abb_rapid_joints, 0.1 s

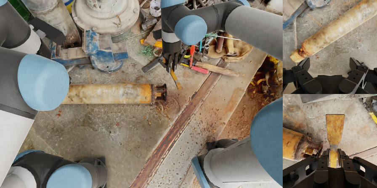R joints -171 -79 108 -98 -91 -5, 404 -108 135, -34 -8 -94, 25 -97 -1, 17. L joints -203 -116 116 -89 -89 17, 332 313 306, -1 2 -100, -65 -76 -1, 85. Camera 63 68 767, 35 -4 -94, -13 -99 -1
T_ROB_R: MoveAbsJ [-170.6,-79.5,107.6,-97.8,-91.5,-4.6], vmax, fine, tool0;
T_ROB_R: g_MoveTo 17.4;
T_ROB_L: MoveAbsJ [-203.2,-116.3,115.7,-88.9,-89.2,17.2], vmax, fine, tool0;
T_ROB_L: g_MoveTo 84.9;

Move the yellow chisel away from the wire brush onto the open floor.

T_ROB_R: MoveAbsJ [-170.4,-79.8,107.3,-97.7,-91.4,-4.6], vmax, fine, tool0;
T_ROB_R: g_MoveTo 0.0;
